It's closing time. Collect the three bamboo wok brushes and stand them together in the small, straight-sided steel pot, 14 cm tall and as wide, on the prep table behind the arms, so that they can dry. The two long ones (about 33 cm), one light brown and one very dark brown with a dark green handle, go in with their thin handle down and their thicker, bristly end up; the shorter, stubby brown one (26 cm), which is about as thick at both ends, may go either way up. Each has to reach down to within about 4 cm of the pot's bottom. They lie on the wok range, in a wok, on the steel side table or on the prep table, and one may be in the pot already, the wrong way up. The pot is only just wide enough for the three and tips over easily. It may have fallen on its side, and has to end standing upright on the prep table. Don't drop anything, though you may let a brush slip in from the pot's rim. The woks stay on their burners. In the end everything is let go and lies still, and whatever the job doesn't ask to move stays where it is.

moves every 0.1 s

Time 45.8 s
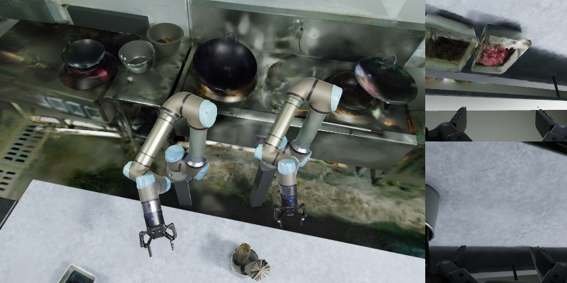C556 R599825348514573433599487506088 L451793307526546415596493525087

R583499570519495506500
R571498577518495509500
R556497579515495510500
R542496578512495510500
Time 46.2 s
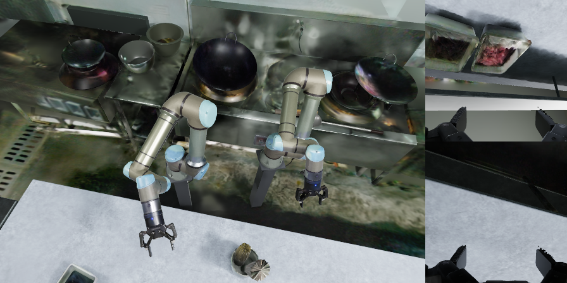C556 R625824374509587452599495510088 L451793307526546415596493525087

R530496571509496510500
R519496560507497509500
R511497545505497508500
R505498528503498505500
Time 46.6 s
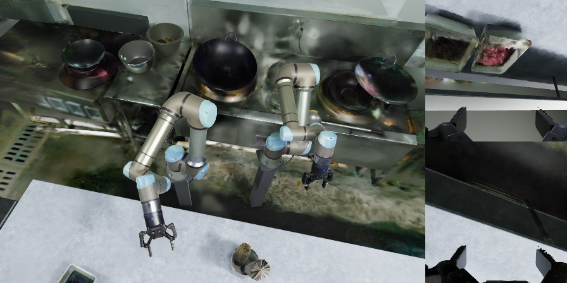C556 R633823395502592460599504514088 L451793307526546415596493525087

R502499512
R500499503
hold
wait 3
R503500503501499499500
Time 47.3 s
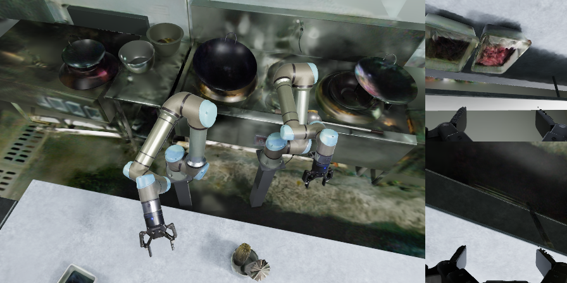C556 R633823397501592461599505515088 L451793307526546415596493525087

R512503509502497499500
R525506520503494499500
R537509532505491499500
R544512545507489499500
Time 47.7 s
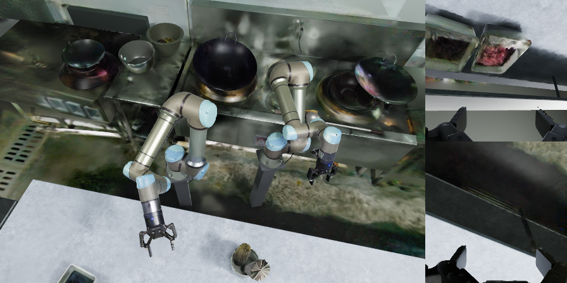C556 R643825404505594466597503523088 L451793307526546415596493525087

R548513556509487499500
R549514566510485500500
R545515575510484501500
R538515582510483502500
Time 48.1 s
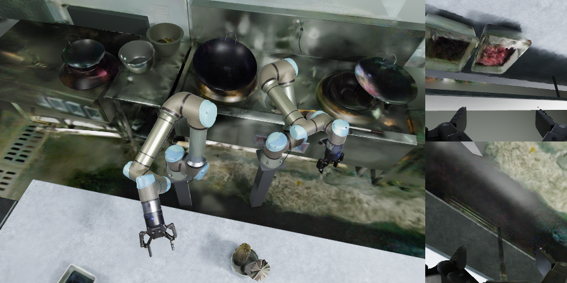C556 R660830428511597479591499541088 L451793307526546415596493525087

R529515587510483503500
R518514588510483505500
R509513586509484506500
R500512580507485507500
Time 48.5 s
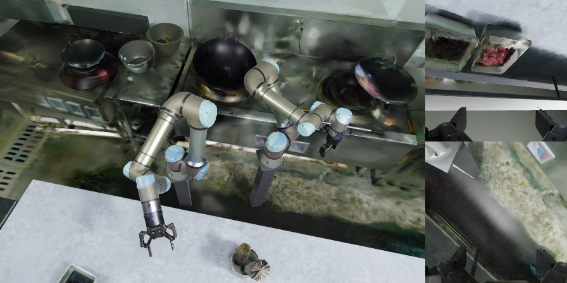C556 R668835459508599493581498559088 L451793307526546415596493525087

R493510572506486506500
R488508562504487506500
R487507550503489505500
R488505537502492505500
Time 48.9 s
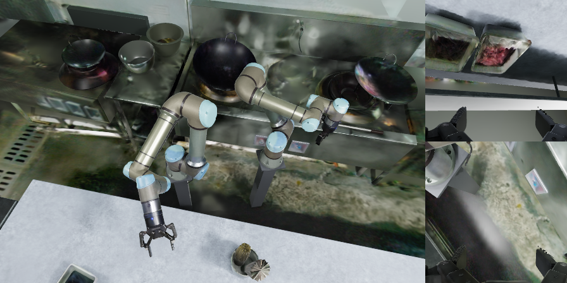C556 R665837481502600499571499570088 L451793307526546415596493525087

R492504522502496503500
R495502510
R499501503
hold
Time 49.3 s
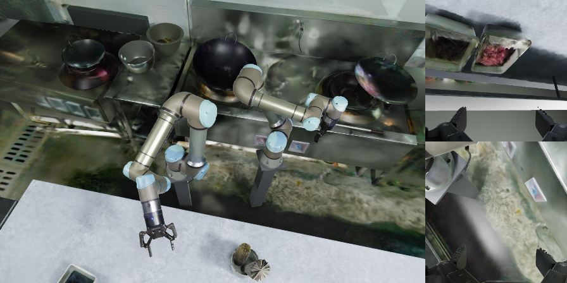C556 R663838485500600500570500572088 L451793307526546415596493525087

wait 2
R502500503500499501500
R509497510501496502500
R519493520502493503500
R529491534503490504500
